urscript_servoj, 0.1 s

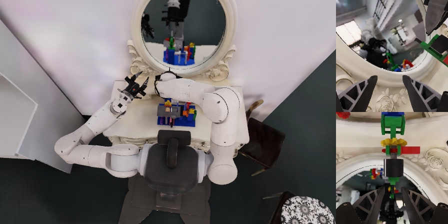R joints 62 -96 -51 -99 11 4 37, 528 37 337, 77 0 -64, 0 100 0, 31. L joints 60 -13 -45 -116 -40 -3 9, 531 190 303, 87 -50 0, -42 -73 -54, 44. Camera -199 12 1242, 47 2 -88, 6 -100 1
servoj([1.0769, -1.6787, -0.8848, -1.7226, 0.1941, 0.0708, 0.6461]) # right
rq_move(159) # right
servoj([1.0425, -0.2347, -0.7936, -2.0239, -0.6964, -0.0541, 0.1650]) # left
rq_move(119) # left

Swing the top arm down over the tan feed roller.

servoj([1.0757, -1.6815, -0.8848, -1.7207, 0.1941, 0.0728, 0.6480]) # right
rq_move(162) # right
servoj([1.0491, -0.2506, -0.7987, -2.0394, -0.7479, -0.0069, 0.2365]) # left
